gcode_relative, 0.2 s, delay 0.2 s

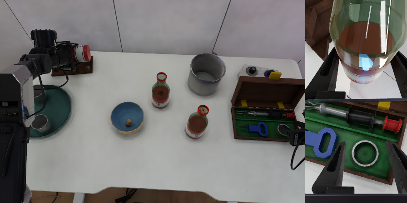R 368 -469 63, 73 20 -66, 26 -97 0, 57. L 640 320 85, 72 -25 -65, 68 9 72, 66. Camera 52 -4 790, 48 2 -88, 4 -100 0

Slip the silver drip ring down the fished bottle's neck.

T1 G91 G1 X0.0 Y-0.5 Z-10.5 A0.2 B-0.2 C-0.2 S56.6
T2 G91 G1 X1.5 Y-0.2 Z-7.6 A-0.1 B0.2 C0.1 S24.8
